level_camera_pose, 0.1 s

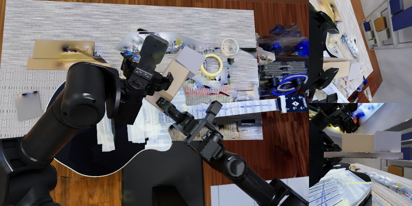R 84 690 90, -77 0 64, -1 100 -1, 18. L 46 599 187, 28 75 60, 91 1 -42, 105. Camera 869, 9 99 13, 100 -9 0
R521673272423500564499600499018 L511650297528575560591501458105

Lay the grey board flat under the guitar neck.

R530671271427501569499600498000 L502652297525573564593500464105
